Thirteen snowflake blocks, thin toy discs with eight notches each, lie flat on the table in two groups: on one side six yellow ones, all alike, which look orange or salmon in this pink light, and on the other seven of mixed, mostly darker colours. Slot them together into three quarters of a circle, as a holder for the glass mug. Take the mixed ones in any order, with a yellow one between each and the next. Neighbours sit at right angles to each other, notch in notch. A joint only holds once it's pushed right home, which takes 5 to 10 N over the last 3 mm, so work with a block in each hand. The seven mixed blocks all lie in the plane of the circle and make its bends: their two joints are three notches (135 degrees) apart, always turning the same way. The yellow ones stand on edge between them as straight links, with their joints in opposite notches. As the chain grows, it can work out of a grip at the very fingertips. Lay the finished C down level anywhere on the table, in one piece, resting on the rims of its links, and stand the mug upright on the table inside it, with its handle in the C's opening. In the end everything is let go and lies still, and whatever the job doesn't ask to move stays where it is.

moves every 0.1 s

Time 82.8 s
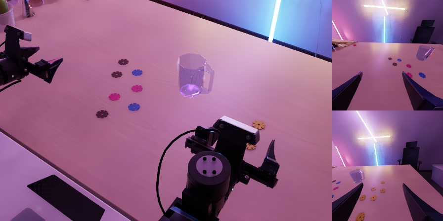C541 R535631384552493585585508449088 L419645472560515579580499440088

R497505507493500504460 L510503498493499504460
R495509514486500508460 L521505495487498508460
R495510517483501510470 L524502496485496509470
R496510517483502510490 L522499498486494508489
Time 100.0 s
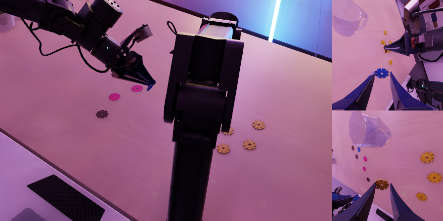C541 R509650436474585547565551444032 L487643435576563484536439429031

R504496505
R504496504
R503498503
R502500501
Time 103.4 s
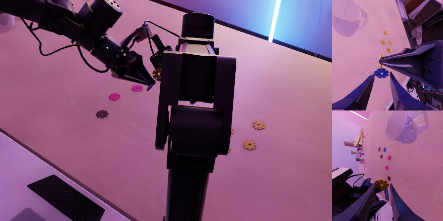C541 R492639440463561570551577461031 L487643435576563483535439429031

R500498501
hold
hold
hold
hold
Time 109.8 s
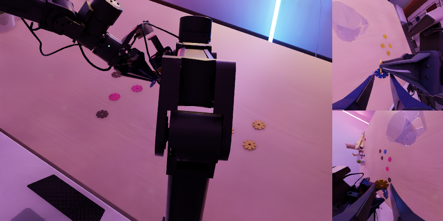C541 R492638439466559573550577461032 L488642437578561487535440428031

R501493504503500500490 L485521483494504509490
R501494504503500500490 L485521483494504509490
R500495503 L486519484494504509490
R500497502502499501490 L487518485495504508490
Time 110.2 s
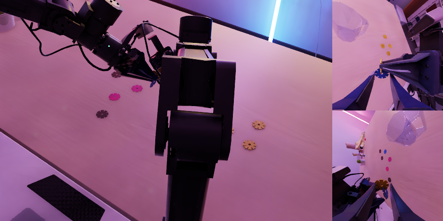C541 R492638440466559573550577461032 L488642437578561487535440428031

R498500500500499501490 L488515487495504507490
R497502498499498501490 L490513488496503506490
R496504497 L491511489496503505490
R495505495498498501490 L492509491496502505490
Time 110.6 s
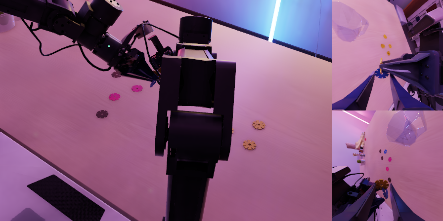C541 R492638440466559573550577462032 L488642437578561487535440428031

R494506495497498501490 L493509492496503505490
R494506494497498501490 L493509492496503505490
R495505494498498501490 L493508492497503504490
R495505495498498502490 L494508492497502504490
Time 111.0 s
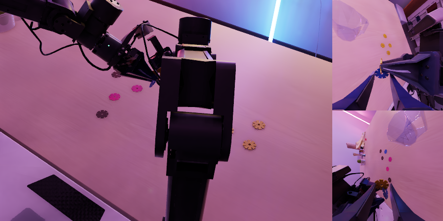C541 R492638439466558574551578462032 L488642436578561486535440428031

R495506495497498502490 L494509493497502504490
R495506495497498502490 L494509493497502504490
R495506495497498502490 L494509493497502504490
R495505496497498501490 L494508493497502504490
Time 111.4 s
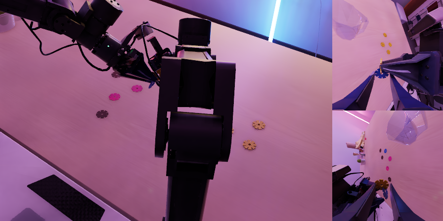C541 R491639439465559573550578462032 L487642436577562485535439429031

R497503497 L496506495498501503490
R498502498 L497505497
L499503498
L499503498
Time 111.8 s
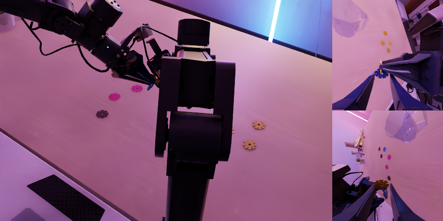C541 R491640438464560571550577461032 L487643435576563484536439429031

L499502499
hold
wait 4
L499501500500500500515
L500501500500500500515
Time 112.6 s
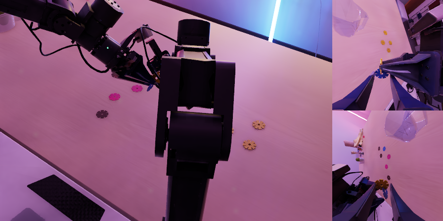C541 R490640437463561571550577460032 L487643435576564484536440429037

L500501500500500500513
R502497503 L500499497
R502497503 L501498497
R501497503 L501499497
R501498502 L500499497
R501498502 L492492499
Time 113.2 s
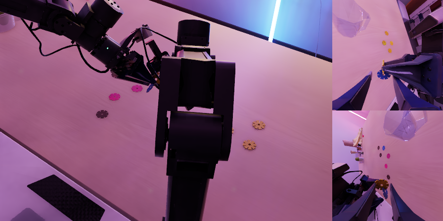C541 R490640437463561570550577460032 L486643436576564485536440429044

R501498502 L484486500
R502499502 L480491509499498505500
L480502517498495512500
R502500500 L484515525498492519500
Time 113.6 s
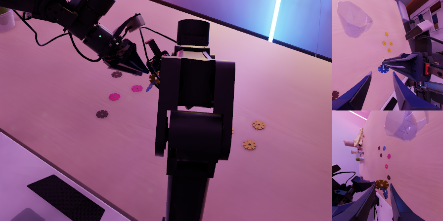C541 R490641438463561570550577460032 L483638440574565486540440431045

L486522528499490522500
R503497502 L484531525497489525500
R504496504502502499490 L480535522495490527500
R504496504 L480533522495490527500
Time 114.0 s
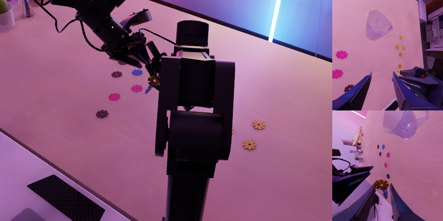C541 R490641437462561569550576460032 L482643452561579496560450438045

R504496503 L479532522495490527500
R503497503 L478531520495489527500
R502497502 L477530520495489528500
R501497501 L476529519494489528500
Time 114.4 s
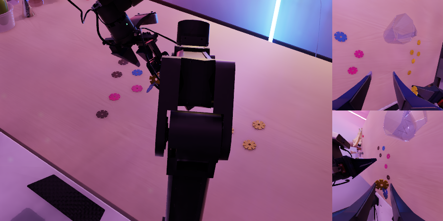C541 R490641438463561570551576460032 L482649463540591500578466448045

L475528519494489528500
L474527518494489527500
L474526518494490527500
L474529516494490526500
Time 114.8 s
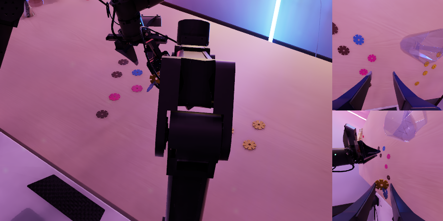C541 R490640438464561571550577460032 L480657474519598502590484460045

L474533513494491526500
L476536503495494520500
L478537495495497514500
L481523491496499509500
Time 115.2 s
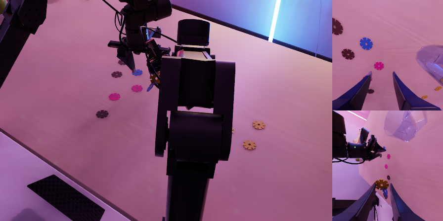C541 R490640438464561571550577460032 L478668478505600501594495467045

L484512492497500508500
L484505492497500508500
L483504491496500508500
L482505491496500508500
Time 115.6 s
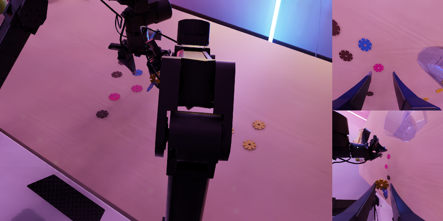C541 R490640438464561571550577460032 L478669478505600501594495467045

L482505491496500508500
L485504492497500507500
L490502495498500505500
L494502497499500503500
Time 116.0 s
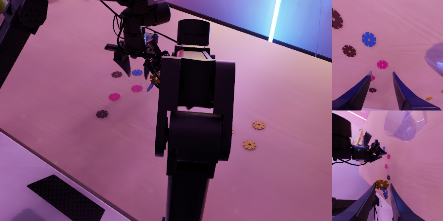C541 R490640438464561571550577460032 L474669477499600498595500468045

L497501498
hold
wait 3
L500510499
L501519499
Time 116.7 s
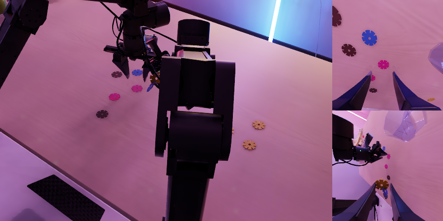C541 R490640438464561571550577460032 L473672476498600498595501468045

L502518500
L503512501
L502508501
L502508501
